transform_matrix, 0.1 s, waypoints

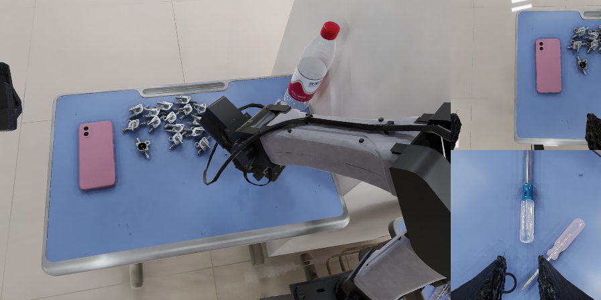R 301 -142 34, 36 -44 -82, -74 -67 3, 27. L 278 279 309, 48 2 -88, 0 -100 -2, 94. Camera 32 56 634, 43 -16 -89, -18 -98 9
right matrix: 0.560 -0.744 0.365 0.301 -0.601 -0.668 -0.439 -0.142 0.570 0.027 -0.821 0.034; gripper: 0.027
left matrix: 0.880 -0.005 0.475 0.278 -0.014 -1.000 0.016 0.279 0.475 -0.021 -0.880 0.309; gripper: 0.094

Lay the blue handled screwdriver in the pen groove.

right matrix: 0.517 -0.759 0.395 0.307 -0.600 -0.651 -0.465 -0.149 0.610 0.004 -0.792 0.032; gripper: 0.028
left matrix: 0.880 -0.005 0.476 0.278 -0.014 -1.000 0.016 0.279 0.475 -0.020 -0.880 0.309
